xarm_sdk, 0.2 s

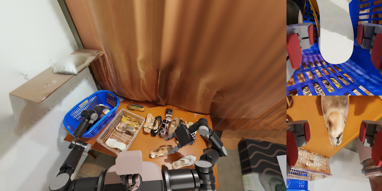R 292 -292 136, -7 51 -85, -99 -14 0, 101. L 749 348 121, 58 -15 -80, 63 -54 56, 87. Camera -85 -70 1268, 67 -2 -74, -7 -100 -4
right.set_servo_cartesian([292.2, -291.9, 136.1, 180.0, 31.3, -82.0])
right.set_gripper_position(806)
left.set_servo_cartesian([748.6, 348.5, 121.4, 144.8, -12.6, 57.9])
left.set_gripper_position(695)

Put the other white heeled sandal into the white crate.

right.set_servo_cartesian([292.1, -291.6, 136.0, 180.0, 31.3, -82.0])
right.set_gripper_position(804)
left.set_servo_cartesian([750.6, 348.6, 119.4, 144.8, -12.5, 57.8])
left.set_gripper_position(677)
